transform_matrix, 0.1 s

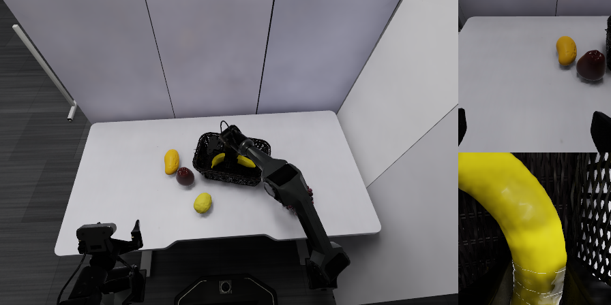R 454 -49 28, 20 -4 -98, 94 -27 21, 33. L 123 297 226, 86 5 -51, 2 -100 -6, 100. Camera -103 0 925, 55 -4 -84, -6 -100 0
right matrix: 0.269 0.942 0.202 0.454 0.963 -0.266 -0.042 -0.049 0.014 0.206 -0.978 0.028; gripper: 0.033
left matrix: 0.510 0.022 0.860 0.123 -0.036 -0.998 0.047 0.297 0.859 -0.055 -0.509 0.226; gripper: 0.100

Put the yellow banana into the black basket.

right matrix: 0.269 0.944 0.192 0.453 0.963 -0.266 -0.043 -0.050 0.010 0.196 -0.980 0.027; gripper: 0.058
left matrix: 0.510 0.022 0.860 0.123 -0.036 -0.998 0.046 0.297 0.859 -0.054 -0.508 0.226
